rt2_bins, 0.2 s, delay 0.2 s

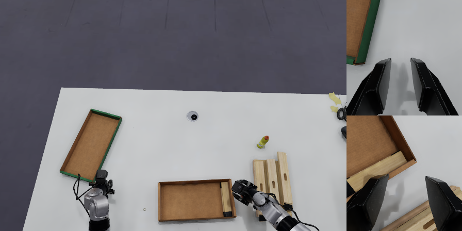R 248 -192 101, 46 33 -82, 82 -51 26, 45. L 278 324 68, 54 -3 -84, -5 -100 0, 24. Camera 42 37 1137, 45 2 -89, 1 -100 -2

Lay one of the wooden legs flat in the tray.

0 127 111 128 142 131 79 117 128 128 128 128 128 128 183
